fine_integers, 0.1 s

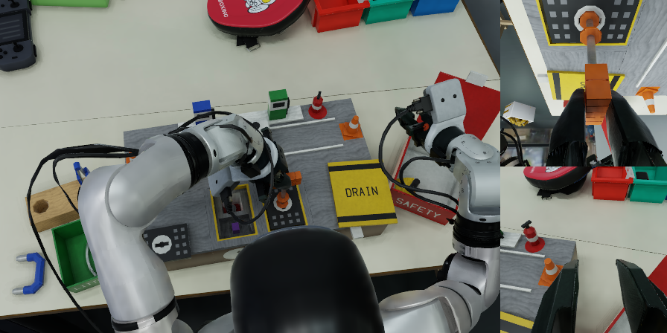R 363 -274 190, 89 18 -42, 20 -98 0, 28. L 269 -47 173, 1 -47 -88, 100 4 -1, 13. Camera -55 55 849, 46 -7 -88, -14 -99 0
36300,-27359,19006,-25452,-2571,-16332,2842,26926,-4735,17271,19007,19873,-4842,1301

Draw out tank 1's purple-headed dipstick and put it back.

36313,-27371,18988,-25455,-2567,-16330,2938,26879,-4767,17807,19036,19814,-4787,0
